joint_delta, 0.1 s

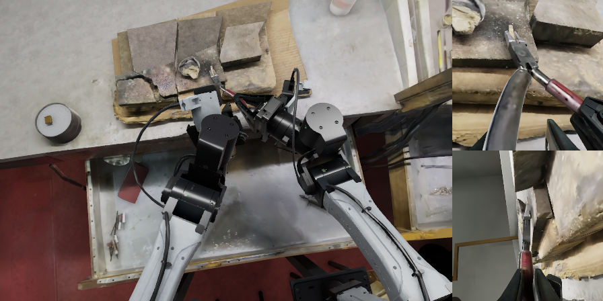R joints 9 100 63 23 -32 88, 488 -61 294, 73 66 -19, -21 -6 -98, 9. L joints -31 106 87 -15 -12 -29, 481 -17 274, 80 -24 -56, -7 -95 31, 32. Camera 296 4 804, 17 -3 -98, -18 -98 0

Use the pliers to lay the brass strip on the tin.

R500500500500500502491 L485508532485461477499
